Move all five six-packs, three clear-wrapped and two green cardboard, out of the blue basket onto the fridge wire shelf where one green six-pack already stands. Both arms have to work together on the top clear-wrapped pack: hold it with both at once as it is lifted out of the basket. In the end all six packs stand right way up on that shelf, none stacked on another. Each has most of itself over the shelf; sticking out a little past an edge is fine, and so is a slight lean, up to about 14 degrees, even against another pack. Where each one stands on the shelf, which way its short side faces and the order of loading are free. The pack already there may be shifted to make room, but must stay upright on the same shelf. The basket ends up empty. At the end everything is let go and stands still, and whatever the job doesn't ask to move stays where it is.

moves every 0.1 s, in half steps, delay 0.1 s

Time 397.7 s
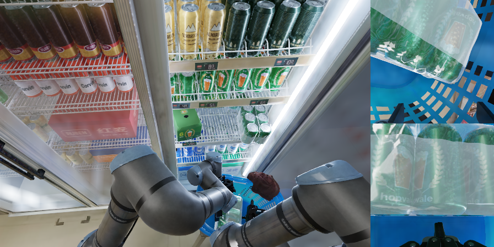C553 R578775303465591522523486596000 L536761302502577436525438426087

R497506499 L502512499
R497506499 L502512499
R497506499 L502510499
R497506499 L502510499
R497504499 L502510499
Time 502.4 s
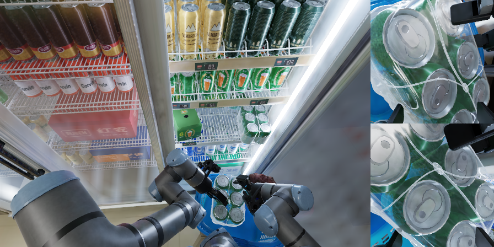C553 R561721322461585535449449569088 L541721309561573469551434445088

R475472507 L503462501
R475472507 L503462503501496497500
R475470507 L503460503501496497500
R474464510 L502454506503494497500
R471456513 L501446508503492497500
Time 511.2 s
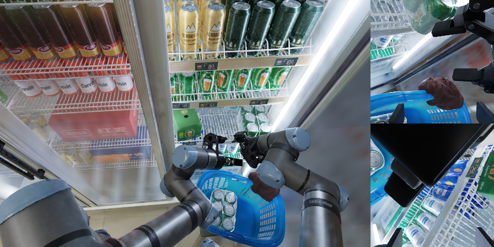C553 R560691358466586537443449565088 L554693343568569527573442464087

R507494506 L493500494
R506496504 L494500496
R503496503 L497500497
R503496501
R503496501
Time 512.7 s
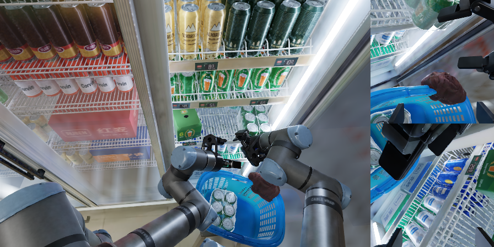C553 R562690359466587537443450565088 L551694340566571524574445460087

R526472501494506496500 L416542429501556553500
R524472502494508496500 L418542424499562554500
R522474501494506496500 L423540424497564555500
R515478501495506493500 L432538425492566554500
R513482500495506493500 L438538425490568553500
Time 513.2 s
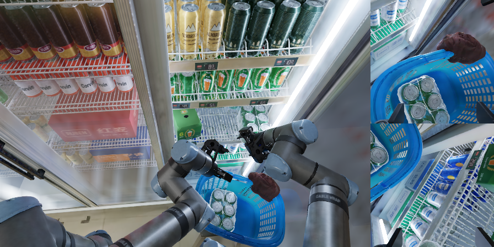C553 R565686359469588536444453568088 L540700330549587508571465439087

R506488500497504493500 L449540427487570550500
R502492499497504493500 L457542431484570549500
R499498498499502492500 L466548432481570546500
R497502499499502492500 L476558434477568547500
R495506498499500492500 L484574435474566544500
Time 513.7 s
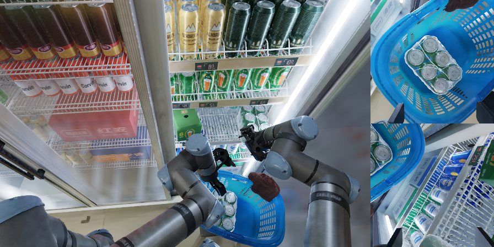C553 R567684359473590535444456570088 L532707319524596488553477418087

R490512495499500492500 L494588438472566545500
R487516494502498493500 L505612445472560540500
R486520490502496493500 L513632450472554538500
R486520490502496495500 L517644460476544532500
R486520490502494495500 L518654468480534527500
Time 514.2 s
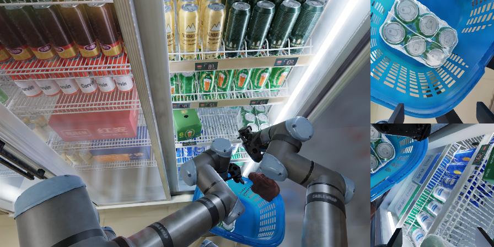C553 R566685358477591535442458570088 L532721310496596472530474408087

R489516493503496497500 L515650477485524518500
R492512495 L512646485492514512500
R494508496 L508638493496508506500
R497504497 L502634495497504503500
R497504499 L499628498
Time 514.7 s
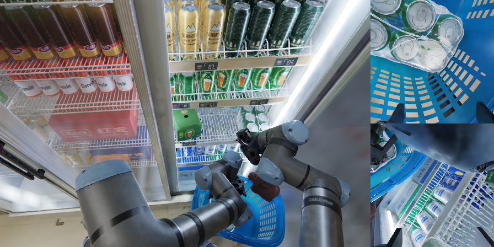C553 R565687357478591536440459568088 L534743307483593466521470407087

L499624498
L499604498
L497586499
L497558499
L497536499
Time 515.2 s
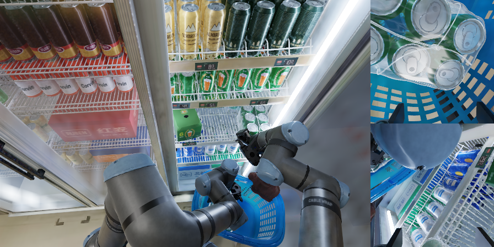C553 R564688357478591536440458568088 L534759307483592466521470407087

L499520498
L499512498
L499506498
hold
hold
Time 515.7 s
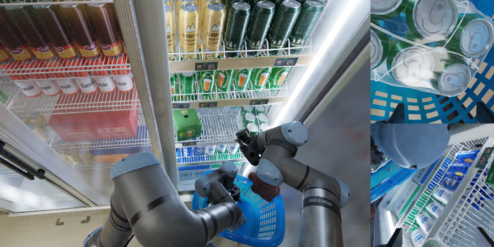C553 R564688357478591536440458568088 L534763307483592466521470407087

hold
hold
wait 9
L501506502
L501512502
L500520500
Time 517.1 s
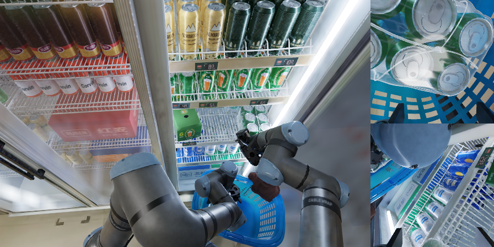C553 R564688357478591536440459568088 L534763307483592466521470407087

L500528500
L499528498
L497532499
L497532499
L497530499
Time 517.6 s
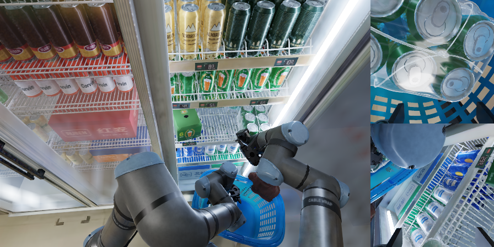C553 R564688357478591536440459568088 L535766307483592466521470407087

L497530499
L497532497
L497530497
L497528497501498502500
L499528498
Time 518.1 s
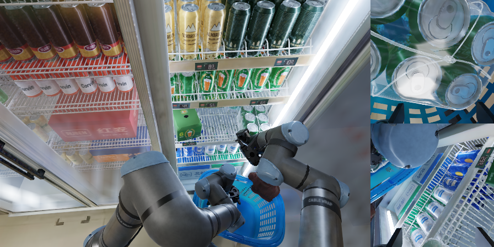C553 R564688357478591536440459568088 L535770307483592466521470407087

L501520497
L505514496
L511510496500498500500
L518506496499496498500
L525504493498494494500
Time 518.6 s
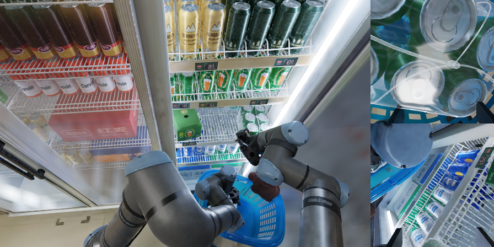C553 R564688357478591536440458568088 L535772307483593466522470407087

L530502493498490490500
L531500493498490488500
L533500492497488486500
L531500491497488486500
L531502491496486484500
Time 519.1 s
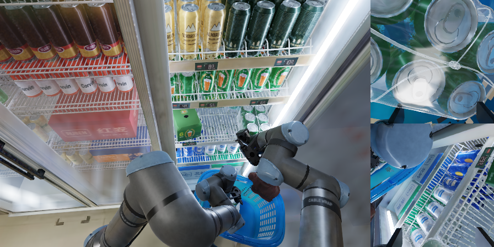C553 R564688357478591536440458568088 L540772306489593465524468408087

L531502491496486484500
L529502491496486484500
L521502494498490488500
L521502494498490490500
L519502495498490490500
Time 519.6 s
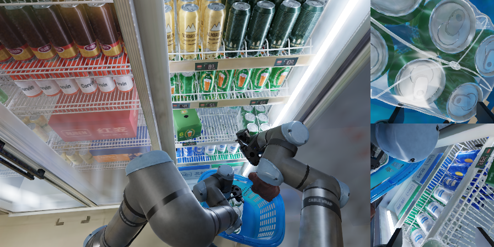C553 R564688357478591536440458568088 L544772305499593463528465410087

L518502496497490493500
L518502496497490493500
L518502496497492493500
L518502496497492493500
L513502495497494493500
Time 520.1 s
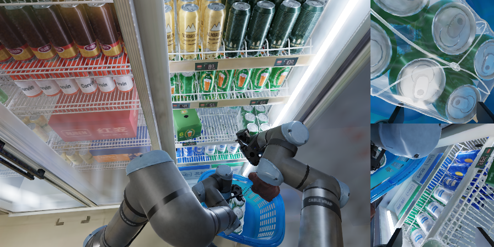C553 R564688357478591536440458568088 L548772304504593463530463412087

L513502495497494493500
L511502496498494494500
L511502496498494494500
L509502497498494494500
L509502497498494494500
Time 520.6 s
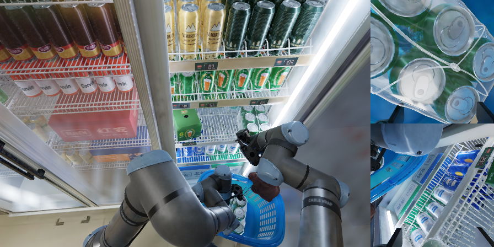C553 R564688357478591536440458568088 L550772304509592462531461413087

L507502497499496496500
L507502497499496496500
L505502496
L505504496499496496500
L505504496
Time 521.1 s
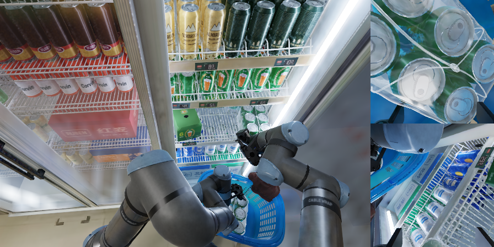C553 R564688357478591536440458568088 L551771304512592462532460414087

L505504496
L501504497
L497504499
L496504500
L492504501
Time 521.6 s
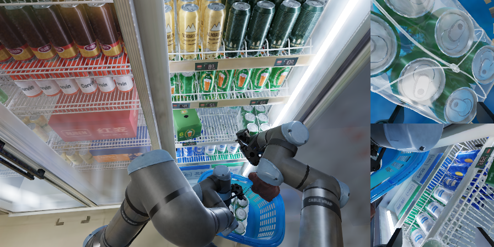C553 R564688357478591536440458568088 L552771303514592462533460415087

L489502500
L489504500
L491502499
L494502500
L496502500
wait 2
R496506495 L496492501
R494512489499500498500 L495482504500502500500
R488524479 L493462505500506500500
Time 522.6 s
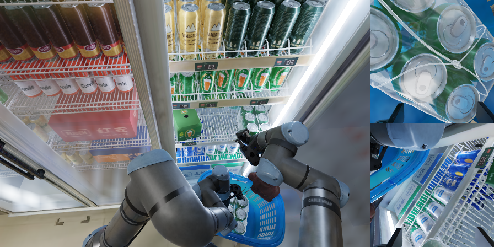C553 R564688357478591536440459568088 L551772303514591462533460415087

R484534470498500494500 L492446507499510498500
R483558455498500494500 L487426516498512494500
R485582442496500495500 L484408525496512489500
R498610432 L480402531491510482500
R511634426496498501500 L477400536486508475500
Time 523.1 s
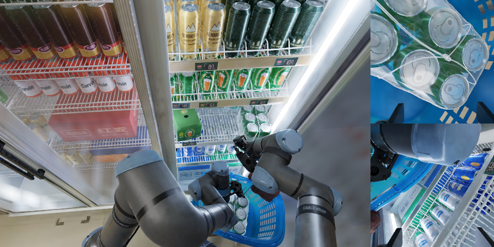C553 R562695352480592535439460569088 L549763305514591460528458414087

R529648423496498506500 L480410533486502473500
R542656423498496511500 L485422529487496471500
R549656420499494515500 L492440520488492474500
R553654414501494519500 L500454513490488478500
R552650406503492520500 L508472505492484484500
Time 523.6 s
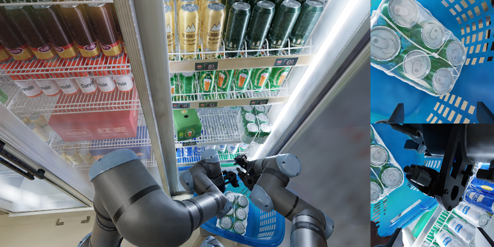C553 R566716341476591533439460568088 L547751310525585454521449417087

R550648400505492519500 L515486501493480488500
R545644396509490518500 L521504494495478493500
R541642393509490518500 L526520488496478495500
R533628406510492515500 L523534483497480499500
R528616419509494514500 L524544478498482501500
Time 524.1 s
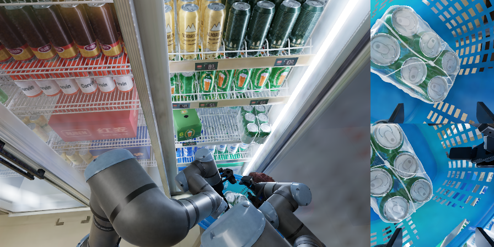C553 R574739326465588533440452564088 L549749310535582455526445421087

R521602437509494512500 L519550478499486503500
R517590449506496511500 L518554479501488502500
R510586464505496507500 L513562482501492502500
R506584476 L508570488
R503580486 L505574492
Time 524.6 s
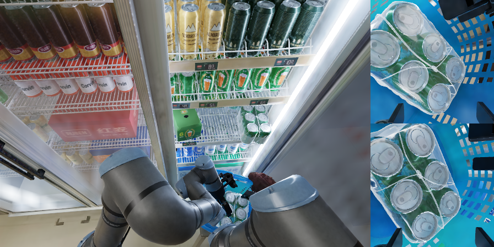C553 R577754316459584536442446561088 L552756307538582457532445423087

R502578493 L504576494
R499570496 L503572497
R497562499 L503566497
R498556501 L503560497
R498552501 L504554499
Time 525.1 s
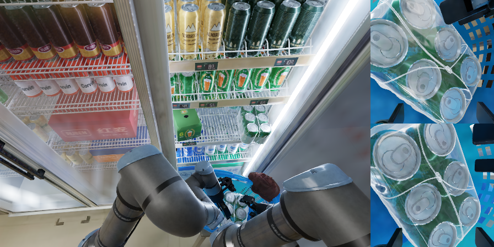C553 R577766315458584536442445560088 L552766306538582458533445423087

R498544501 L504546499
R496538501 L506540498
R494528502 L506530498
R494520502 L507522497
R494514502 L507516497
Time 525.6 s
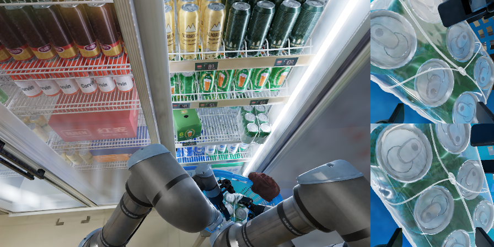C553 R577772315458584536442445560088 L553773306538582458533445423087

R494510502 L506512498
R496506501 L506508498
R498504501 L504506499
L502504499
hold
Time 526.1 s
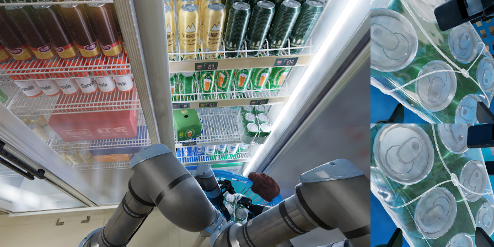C553 R576773315458584536442445560088 L553774306538582458533445423087

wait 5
R498500501 L502500499
R496498501 L504498499
R496498501 L504498499
R494498500 L506498498
R494498500 L506498498
R496498500 L506498498
L506498498
